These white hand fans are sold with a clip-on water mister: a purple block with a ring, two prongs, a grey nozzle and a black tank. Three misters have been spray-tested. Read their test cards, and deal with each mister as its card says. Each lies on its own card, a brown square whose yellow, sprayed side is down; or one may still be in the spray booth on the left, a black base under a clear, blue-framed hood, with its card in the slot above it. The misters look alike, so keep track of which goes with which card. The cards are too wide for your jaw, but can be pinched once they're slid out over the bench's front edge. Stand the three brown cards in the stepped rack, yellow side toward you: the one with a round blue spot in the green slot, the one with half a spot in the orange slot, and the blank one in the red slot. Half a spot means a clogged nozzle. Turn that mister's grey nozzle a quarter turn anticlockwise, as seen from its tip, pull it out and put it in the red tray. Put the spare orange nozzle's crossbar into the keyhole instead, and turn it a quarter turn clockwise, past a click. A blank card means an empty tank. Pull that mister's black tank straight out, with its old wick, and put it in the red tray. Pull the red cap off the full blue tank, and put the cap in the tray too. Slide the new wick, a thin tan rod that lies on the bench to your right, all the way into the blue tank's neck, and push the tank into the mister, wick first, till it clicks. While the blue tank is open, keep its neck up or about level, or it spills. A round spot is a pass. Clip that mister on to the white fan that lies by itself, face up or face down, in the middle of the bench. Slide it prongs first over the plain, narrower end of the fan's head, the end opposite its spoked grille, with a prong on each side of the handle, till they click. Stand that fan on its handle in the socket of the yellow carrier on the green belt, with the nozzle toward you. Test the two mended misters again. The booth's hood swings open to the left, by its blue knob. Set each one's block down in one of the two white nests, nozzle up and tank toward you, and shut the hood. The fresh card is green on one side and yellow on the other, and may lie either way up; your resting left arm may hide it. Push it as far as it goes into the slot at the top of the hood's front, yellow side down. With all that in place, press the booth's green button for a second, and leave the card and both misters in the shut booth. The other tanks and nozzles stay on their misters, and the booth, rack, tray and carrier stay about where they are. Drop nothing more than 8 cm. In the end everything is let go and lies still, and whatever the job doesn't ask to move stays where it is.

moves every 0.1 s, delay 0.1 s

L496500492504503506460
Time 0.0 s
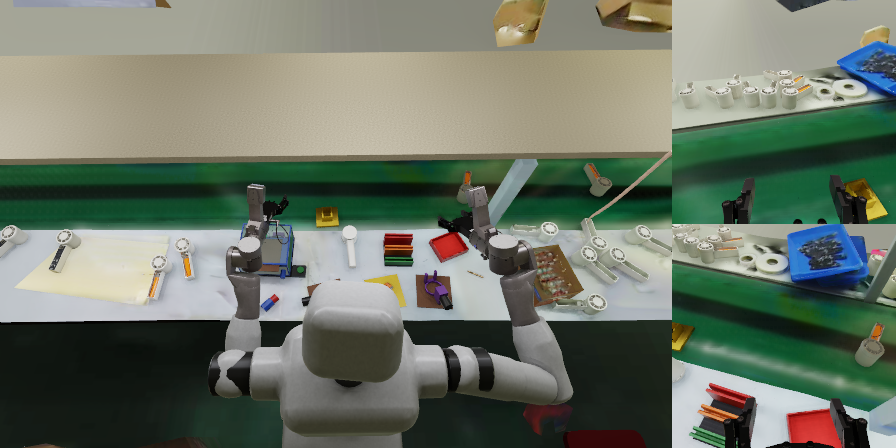C559 R586745404478557579596499528070e623740283 L447749427515529594599500484071e431772295

L492499485508506512460
L489503480508507515467
L489504479509508516485
L489504479509508516495
L488505478508507515500
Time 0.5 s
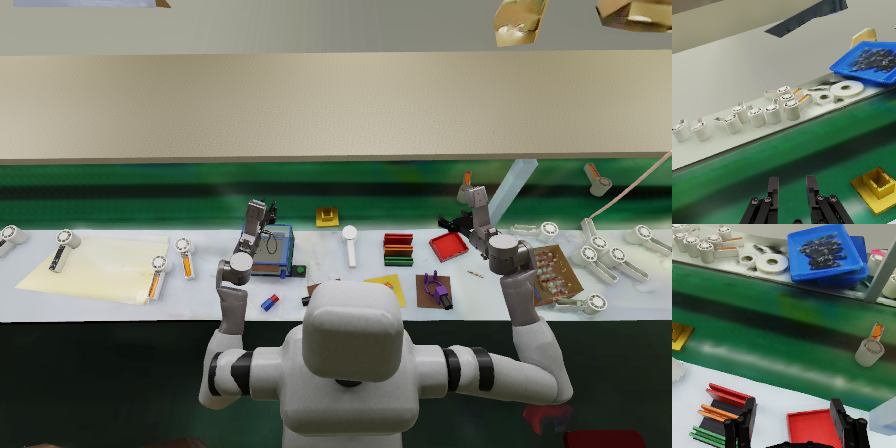C559 R586745404478557579596499528070e623740283 L443748419523516596593527473025e417768280

L487503477508507515500
L487503476508507515500
L486503475508507515500
L486504474508507515500
L484505473508507515500
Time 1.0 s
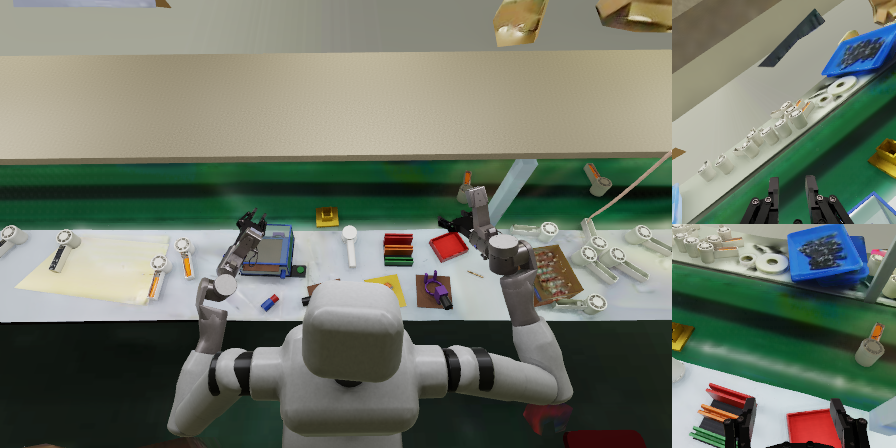C559 R586745404478557579596499528070e623740283 L437747407533505594578555469025e406760265

L483506472508507515500
L482505472508506515500
L482505471508506515500
L482507472508507515500
L482510473508507514500
